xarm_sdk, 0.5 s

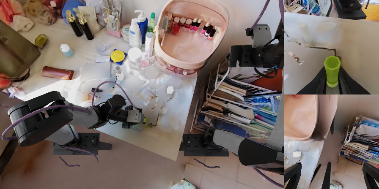R 279 -356 308, 50 1 -87, 1 -100 0, 90. L 95 -7 43, -11 -86 -50, -99 12 1, 16. Camera -39 -5 796, 33 0 -94, 1 -100 0
right.set_servo_cartesian([278.7, -356.5, 308.1, -180.0, -29.8, 0.8])
right.set_gripper_position(850)
left.set_servo_cartesian([95.4, -7.2, 42.6, 179.3, -59.9, -96.4])
left.set_gripper_position(154)

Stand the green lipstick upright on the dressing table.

left.set_servo_cartesian([95.4, -15.1, 40.3, 181.2, -67.9, -99.9])
left.set_gripper_position(0)
